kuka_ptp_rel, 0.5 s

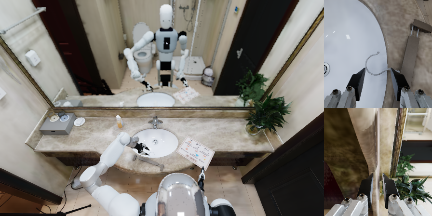R joints -89 78 16 87 -69 -28 38, 397 -292 1, 96 -29 0, 0 0 100, 18. L joints 7 -39 35 -73 -19 4 69, 508 181 53, -2 -63 -78, -100 3 0, 46. Camera -86 67 1302, 67 0 -74, 1 -100 1

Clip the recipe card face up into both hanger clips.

R: PTP_REL {A1 2.32, A2 -13.94, A3 2.54, A4 -4.50, A5 3.95, A6 20.06, A7 0.97}
R: GRIP(24.3)
L: GRIP(46.5)
